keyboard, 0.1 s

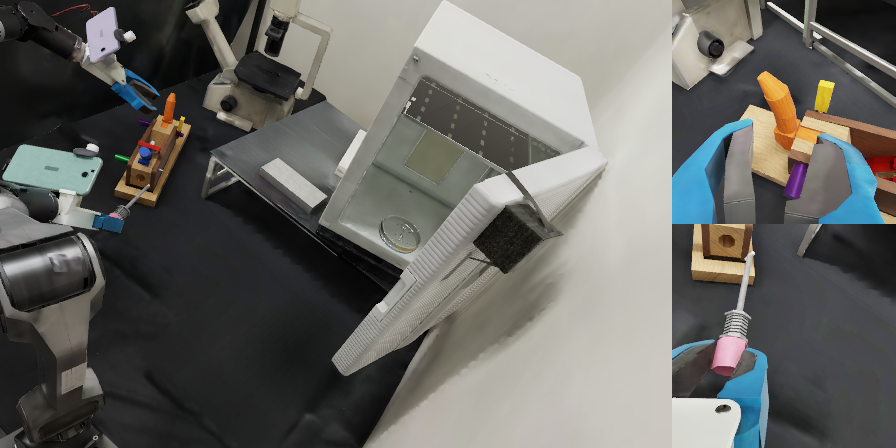R -187 776 656, 38 64 67, 92 -34 -20, 26. L -214 737 1048, 80 50 33, 36 3 -93, 44. Camera 867, 26 66 71, 93 -37 0

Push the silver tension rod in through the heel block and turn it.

R> f4 q2 l3 x18
